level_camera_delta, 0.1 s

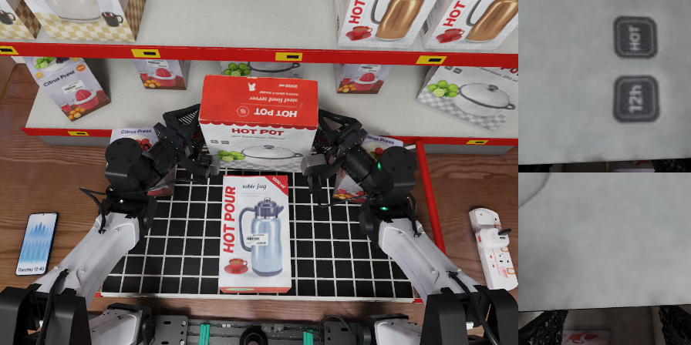R 129 585 376, -61 1 79, 0 -100 2, 63. L -110 587 385, 60 5 80, -3 100 -4, 62. Camera 864, 1 91 41, 100 -1 0

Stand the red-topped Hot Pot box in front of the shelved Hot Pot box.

R475505487499487501499 L523495481502515500499
